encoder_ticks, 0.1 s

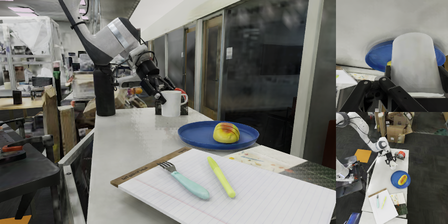R joints 38 43 -40 -117 -41 147 122, 599 -128 100, 12 -71 -69, 99 17 -1, 70. Camera 34 -698 238, 68 70 -22, 72 -70 0
2485,2541,1597,717,1583,3725,3440,70

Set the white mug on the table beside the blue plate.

2476,2534,1600,711,1586,3737,3432,30
